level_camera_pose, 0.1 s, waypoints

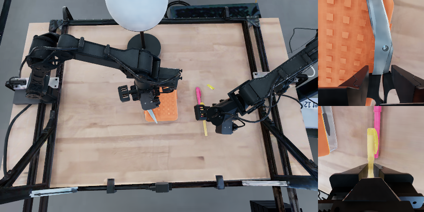R 187 766 194, -38 92 -4, 92 38 9, 9. L -43 719 267, 0 100 0, -97 0 -24, 27. Camera 809, 1 95 30, 100 -1 0
R547692298462592496592538509009 L489680317500600500403500476027

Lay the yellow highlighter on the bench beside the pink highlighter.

R556693316462592496592538508000 L503677326497600503403498475000
